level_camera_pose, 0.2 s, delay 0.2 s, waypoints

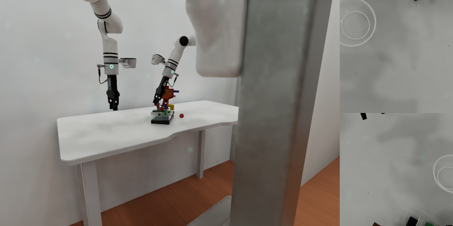R -71 161 901, -39 91 -14, -33 0 94, 25. L -244 158 746, -1 100 -2, 63 -1 -77, 30. Camera 273, 0 24 97, 100 0 0
R482540475461591486467500594025 L439540437499600498563499423030

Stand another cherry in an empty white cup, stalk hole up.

R482541475461591485467501594023 L439540437499600498562499422030
